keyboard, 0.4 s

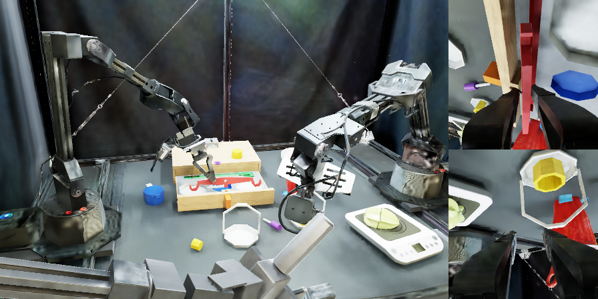R 221 398 691, 29 80 53, -87 -2 50, 23. L -29 447 849, 39 87 -29, -15 37 92, 8. Camera 525, 0 39 92, 100 -1 0

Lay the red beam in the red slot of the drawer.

R> d12 f6 w1 i7 q10 l4 x1 L> x8
